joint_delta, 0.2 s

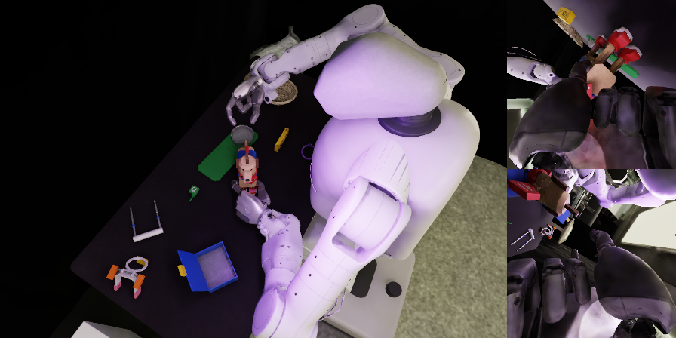R joints 93 -39 -17 83 -44 13 27, 425 13 264, -53 78 -33, -85 -50 18, 44, tips -51 -68 201, -50 -123 201, -26 -77 96, -5 -81 91, 14 -87 80. L joints 21 -56 18 110 -98 -58 -22, 347 111 72, 50 -72 -49, 82 57 0, 55, tips -48 64 200, -49 131 199, -22 72 103, -2 75 100, 16 82 87. Camera 62 534 1045, 27 -43 -86, -85 -53 0

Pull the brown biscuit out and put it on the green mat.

R491505500507488477510489t503495499i503507499m500500500 L500500500500500500500484t500500500i500500500
